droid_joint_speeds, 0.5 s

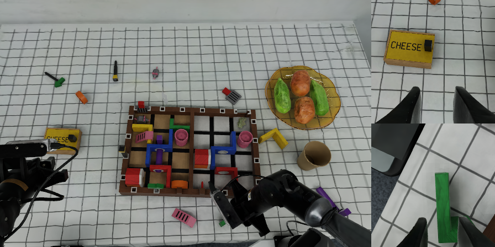R joints 36 68 -28 19 52 -94, 93 -155 72, -12 23 -97, 89 46 1, 22. L joints 4 40 -42 -3 54 2, 204 298 230, 65 1 -76, 2 -100 0, 24. Camera 0 -2 866, 42 -3 -91, -4 -100 2

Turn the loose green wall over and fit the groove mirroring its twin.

[0.01, 0.01, -0.01, 0.00, 0.00, 0.01, 0.78, 0.07, 0.00, 0.00, -0.09, 0.00, 0.09, 0.77]
